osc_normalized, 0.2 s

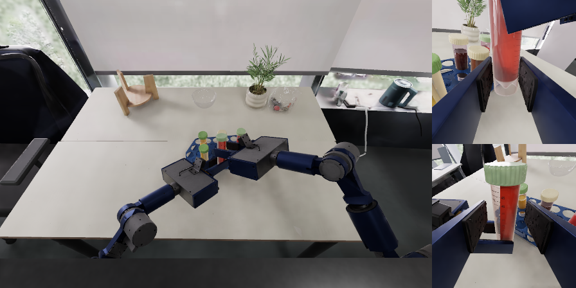R 517 -24 176, 55 69 -47, 69 -69 -21, 45. L 506 -17 127, 65 -73 -21, -69 -69 23, 27. Base. Head 0 50. Camera 119 -1 663, 65 0 -76, 0 -100 -1

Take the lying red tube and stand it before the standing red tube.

[0.030, 0.045, -0.035, 0.000, 0.000, 0.000, 0.23, 0.000, 0.000, 0.000, 0.000, 0.000, 0.000, 0.51, 0.000, 0.000, 0.000, 0.000, 0.000]
